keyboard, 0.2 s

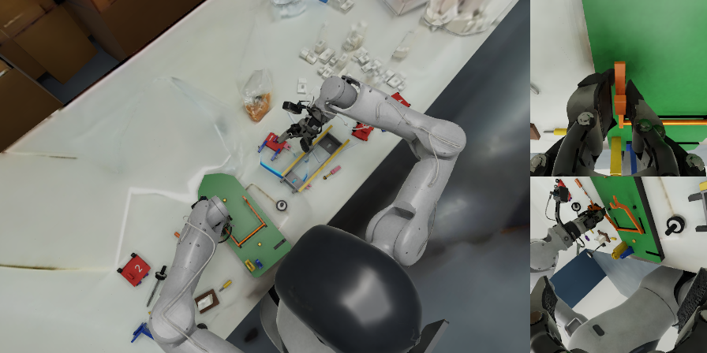R 88 926 399, -58 69 -43, 74 67 8, 119. L -162 1126 142, 3 100 -4, 77 0 64, 6. Camera 1186, 0 95 30, 100 0 0

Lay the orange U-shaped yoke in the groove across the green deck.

L> d1 f4 x6
